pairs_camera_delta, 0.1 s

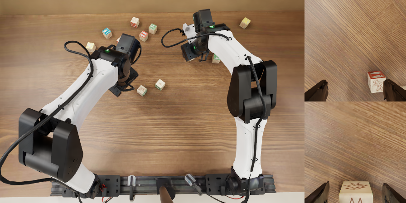R 163 -211 864, -14 -1 99, 91 -40 12, 55. L -112 -68 735, -10 11 99, 67 -73 15, 55. Camera 786, -1 -31 -95

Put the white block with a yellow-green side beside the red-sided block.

R: position x=+3 y=+6 z=+5 rotation rx=-1.0 ry=+0.4 rz=-0.1 grip=+1 | L: position x=-81 y=+29 z=-22 rotation rx=-2.3 ry=-0.9 rz=+11.6 grip=+1
